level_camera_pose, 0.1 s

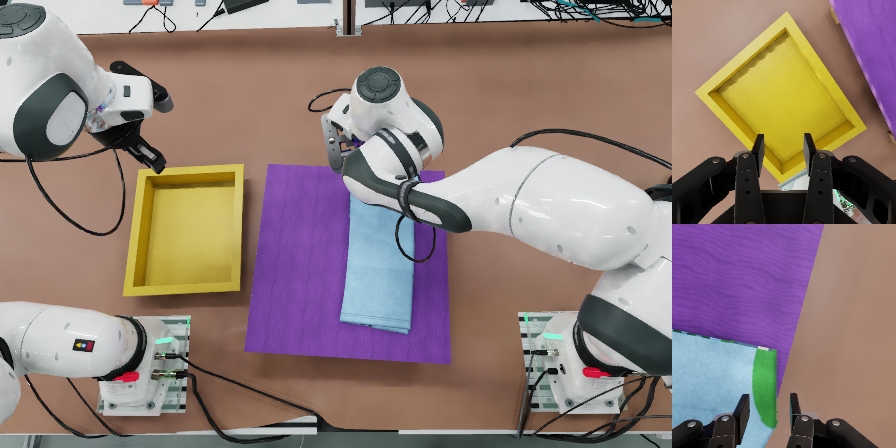R 53 871 452, -3 99 13, -19 -13 97, 38. L -386 703 372, 0 100 0, 82 0 -58, 40. Camera 1043, -3 95 32, 100 3 0
R513718363497599513481487597038 L403676343500600500582500442040

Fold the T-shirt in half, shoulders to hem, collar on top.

R513718363497599514481486597038
